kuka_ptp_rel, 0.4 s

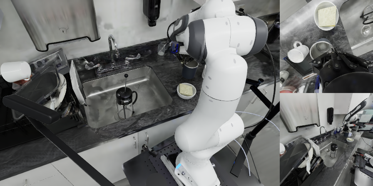R joints -11 10 -22 -121 8 129 -3, 479 -296 133, 0 0 -100, 60 80 0, 6. Camera -167 375 863, 58 -32 -75, -48 -88 0

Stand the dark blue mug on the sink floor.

PTP_REL {A1 3.21, A2 -4.24, A3 1.13, A4 -3.19, A5 -2.54, A6 0.15, A7 -1.50}
GRIP(0.1)
